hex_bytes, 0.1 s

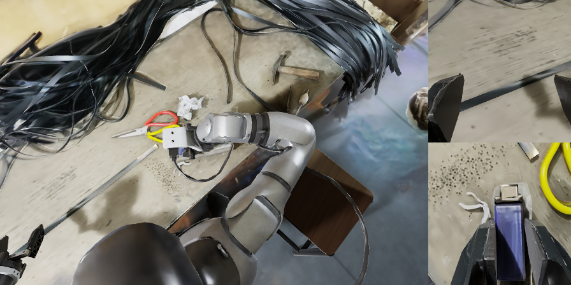R -83 651 169, -50 86 -6, -11 1 99, 23. L -439 595 -46, -19 62 76, 95 -9 31, 80. Camera 711, 0 96 28, 100 0 0

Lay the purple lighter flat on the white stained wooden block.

7EC8098057EE7F9819809800800800800800800000
